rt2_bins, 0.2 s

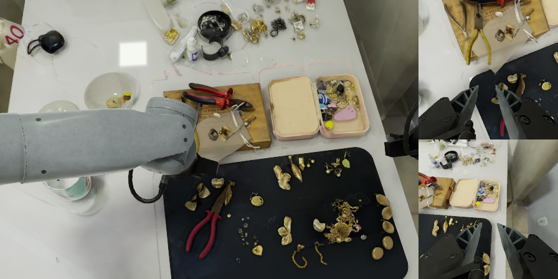R 406 -394 134, 56 7 -83, 12 -99 -1, 28. L 392 21 59, 16 -5 -99, -32 -95 0, 32. Camera 99 -6 830, 43 -4 -90, -8 -100 0

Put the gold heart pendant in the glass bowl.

0 128 128 128 128 128 128 169 111 114 127 129 132 128 158
